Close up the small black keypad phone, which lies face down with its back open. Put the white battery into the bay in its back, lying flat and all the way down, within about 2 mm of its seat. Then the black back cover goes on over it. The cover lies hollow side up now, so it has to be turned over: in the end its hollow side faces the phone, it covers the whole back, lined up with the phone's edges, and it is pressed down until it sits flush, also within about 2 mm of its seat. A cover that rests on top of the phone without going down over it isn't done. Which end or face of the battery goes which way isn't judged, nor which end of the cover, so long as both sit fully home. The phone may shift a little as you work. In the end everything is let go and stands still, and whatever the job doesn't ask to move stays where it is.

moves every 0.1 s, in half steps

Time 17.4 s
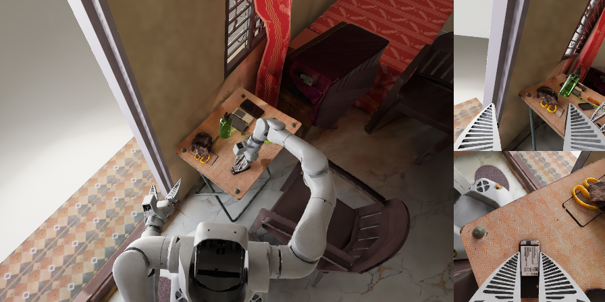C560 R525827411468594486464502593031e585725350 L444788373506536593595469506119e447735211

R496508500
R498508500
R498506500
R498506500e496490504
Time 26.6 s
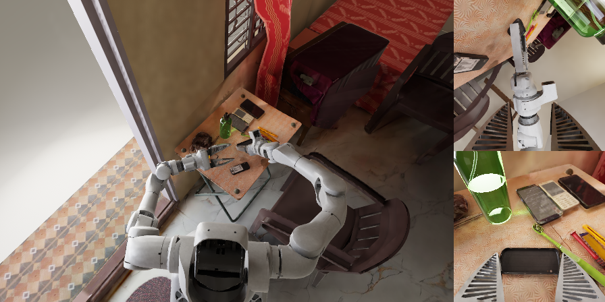C560 R534832452472576559591502541105e599740335 L515794419595500532477429567068e416767323

hold
hold
hold
R500478500
R500456500
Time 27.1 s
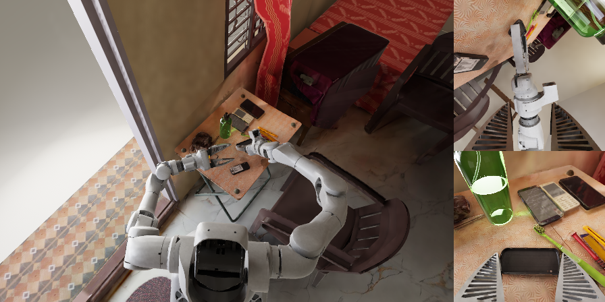C560 R534830451472576558591502542105e600739335 L515794419595500532477429567068e416767323

R508436495502498506500
R509424491507498512500
R513430489507498512500
R513438487509496519500
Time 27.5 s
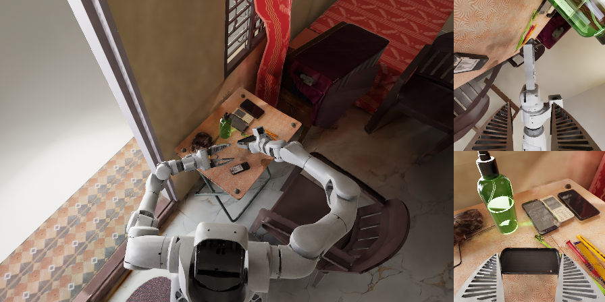C560 R534817449464571560589507545105e608736330 L515794419595500532477429567068e416767323

R515442483512496525500
R524460476512496529500e547514426
R522470474514496531500e539520425
R523492464512496529500
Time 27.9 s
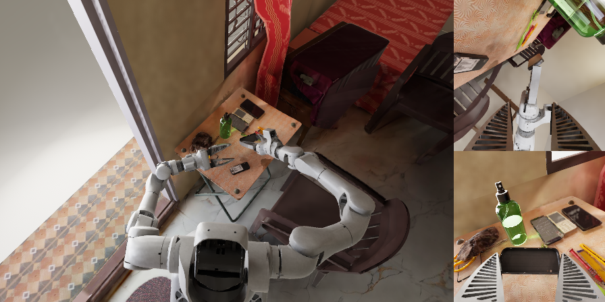C560 R537807444448556565584521550105e616737317 L515794419595500532477429567068e416767323

R522484468512494531500
R522478472512494531500
R524478474514496529500
R522476474514496531500
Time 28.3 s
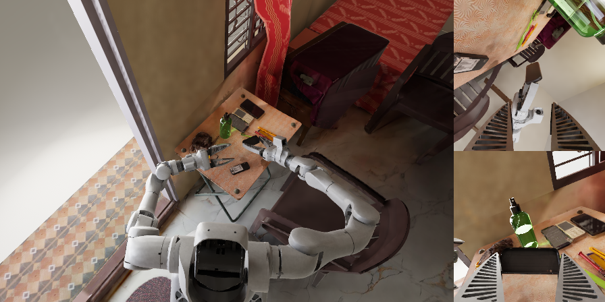C560 R539802437434536566575534557105e619740307 L515794419595500532477429567068e416767323

R522478474512496531500
R522478474512496531500 L527500508
R518476475514496531500 L551500516
R516480477512496529500 L558500520
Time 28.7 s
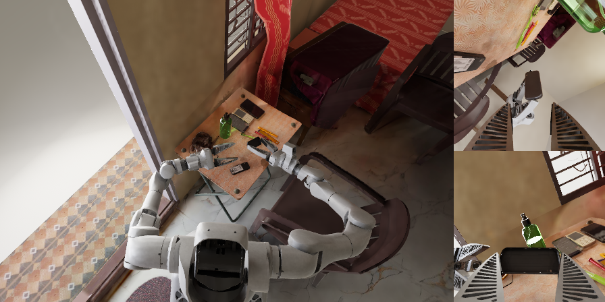C560 R543797432426516565565543563104e618745303 L520794421595500532478429567068e418768325

R513484481510496525500 L549500518
R509486485507498520500e477536492 L541500517e535504517
R506492494505500510500e485524493 L523500510e529504510
R503506488501500508500 L522498504
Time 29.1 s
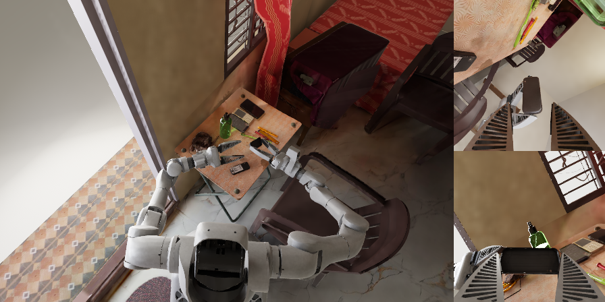C560 R545794429423502564557548567104e615751302 L528794424595500532477429567068e424768328

R505494490505498512500 L522502504
R508490493505498512500 L521502508
R506492498503500508500 L517504507
R504492500502500506500 L512502505
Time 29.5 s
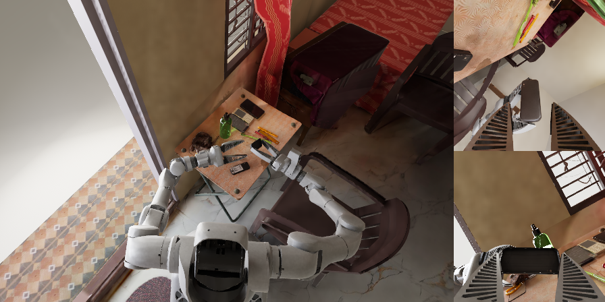C560 R545794427422496563553549569104e613754302 L532794425595500532477429566068e426768329

R504492500502500506500 L512502503
R506492500502500506500 L512504505
R506490500504500506500 L510504505e517500509
R506490500504500506500 L510502503
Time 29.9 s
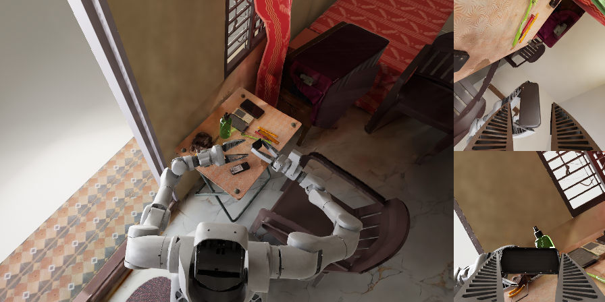C560 R546793426422492562550550571104e611756302 L534794426595500532477429567068e428768330

R504494502 L510502499
R504496504 L506504500e509496507
R504494504
R504494504
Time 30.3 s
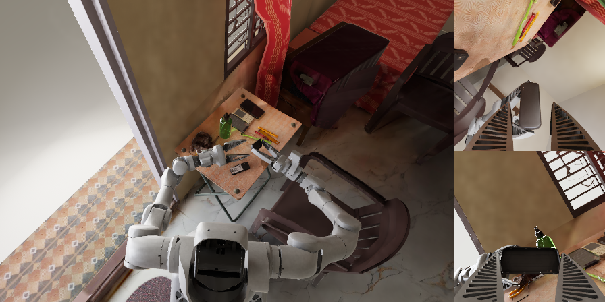C560 R546793426422491562550550571104e610756303 L534794426595500532477429567068e428768330

R504494504
R502496502
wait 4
L516498503500502500493
L531496508500500500493
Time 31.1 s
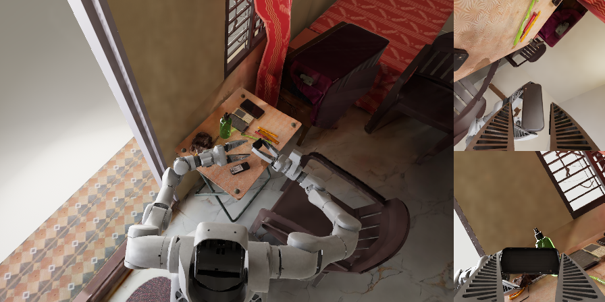C560 R546792426422490562550550571104e610756303 L537794426595500532478429567063e429767331

L525494508
L521496507
L523496508
L523496508
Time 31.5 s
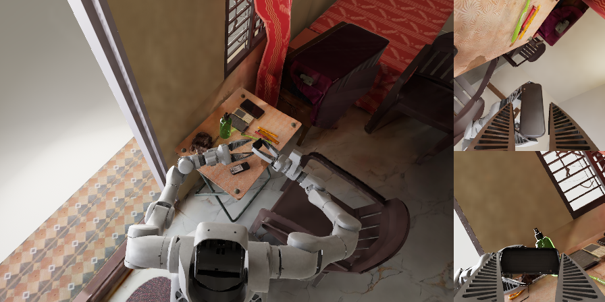C560 R546792426422490562550550571104e610756303 L541793427595500532477429567061e432767333

L517498507
L513500507
L511502507
L510500505
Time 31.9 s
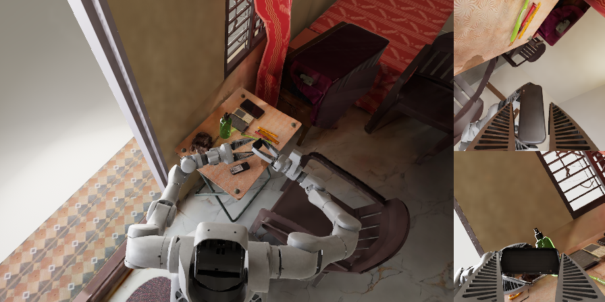C560 R546792426422490562550550571104e610756303 L544793428595500532477429567061e433766334

L510498503
L506500504
L506502506
L508500503
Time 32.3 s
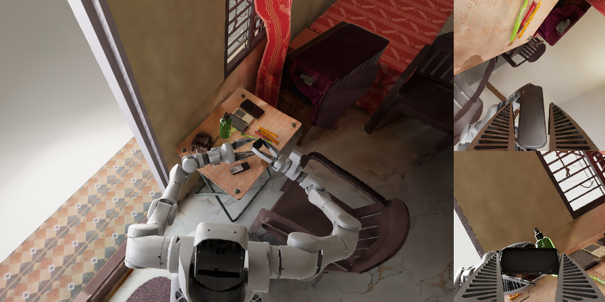C560 R546792426422490562550550571104e610756303 L546793429595500532477429567061e434766335

L506498502
hold
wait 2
L500500502500500502495
L500500500500500502495
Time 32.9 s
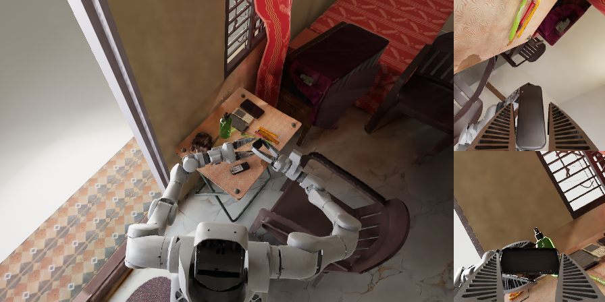C560 R546792426422490562550550571104e610756303 L546793429595500532478429567058e435765336

L498502498500500500494
L498504500500500500494
L498500502500500500494
L500496502502500500494
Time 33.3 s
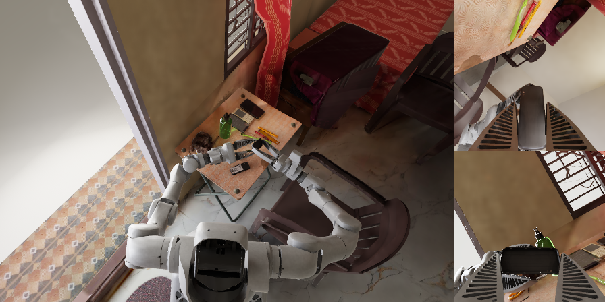C560 R546792426422490562550550571104e610756303 L546793429595500532478429567048e435765336

L500498500502500500494
L500498500500500500494
L500500500500500500494
L500500500500500500494
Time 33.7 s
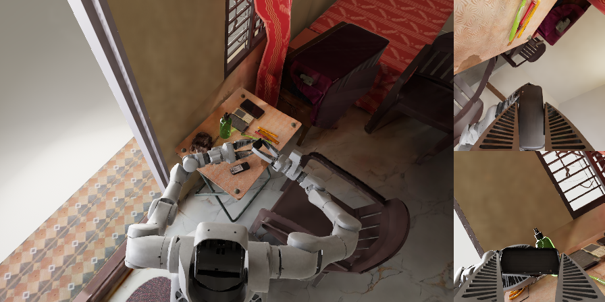C560 R546792426422490562550550571104e610756303 L546793429595500532478429566043e435765336

L500500500500500500495
L500500500500500500507
hold
hold
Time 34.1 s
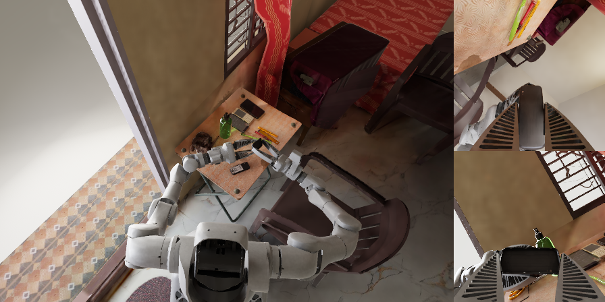C560 R546792426422490562550550571104e610756303 L546793429595500532478429566043e435765336

hold
hold
R500500500500500502516
R500500500500500502516
R498500500500500500510
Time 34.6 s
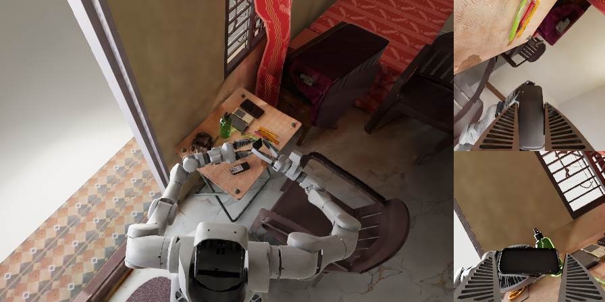C560 R546792426422490562550550571118e610756303 L546793429595500532478429566043e434765336

hold
hold
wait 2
R525504480
R547506462
